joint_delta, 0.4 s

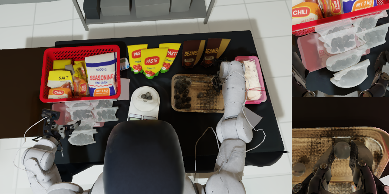R joints -24 -62 54 -26 -47 -4 73, 544 -435 22, 10 -1 -99, -10 -99 0, 27. L joints 110 -80 -123 -132 50 -30 -59, 355 349 195, 79 -22 -57, -25 -97 3, 120. Camera 75 -24 1262, 32 0 -95, -5 -100 -2

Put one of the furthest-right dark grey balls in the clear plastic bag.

R484535510399511534564498
